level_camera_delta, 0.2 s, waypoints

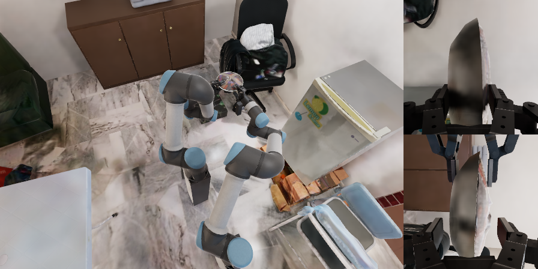R 212 998 891, -44 10 89, -5 -99 9, 58. L 131 1003 935, 86 0 51, 0 -100 0, 40. Camera 1177, 0 87 50, 100 0 0

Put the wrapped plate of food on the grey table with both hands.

R506499488500500500501 L500500500500500500460
